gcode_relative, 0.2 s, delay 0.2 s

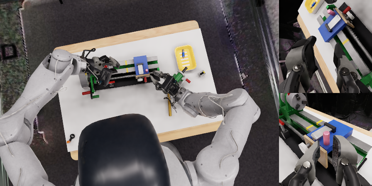R 412 -168 113, 75 66 -1, 66 -75 0, 19. L 453 -7 213, -9 -84 -53, -63 46 -62, 24. Camera 155 -49 1361, 14 -3 -99, -20 -98 0

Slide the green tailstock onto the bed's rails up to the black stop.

T1 G91 G1 X-3.4 Y-7.9 Z1.5 A1.3 B6.7 C-4.1 S17.7
